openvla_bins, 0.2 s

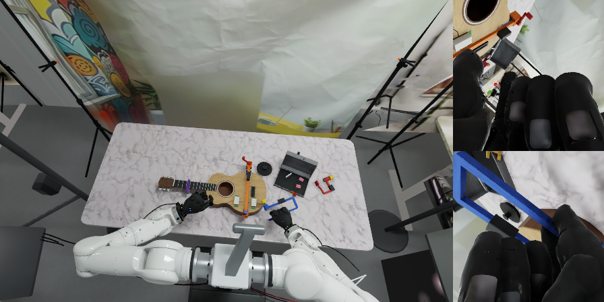R 270 337 1321, -20 27 94, 35 92 -19, 6, tips 28 -146 201, 33 -143 182, 12 -122 113, 25 -126 115, 25 -115 98. L -102 243 1251, 49 6 87, 65 -68 -32, 35, tips -19 146 192, -7 180 197, -9 130 109, -4 126 98, 9 126 85. Camera 1416, 0 -50 -87

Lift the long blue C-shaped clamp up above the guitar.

118 122 121 143 124 106 0 128 128 128 128 128 128 128 128 128 128 128 128 128 128 128 137 136 114 146 134 146 100 128 128 128 128 128 128 128 128 128 128 128 128 128 128 128
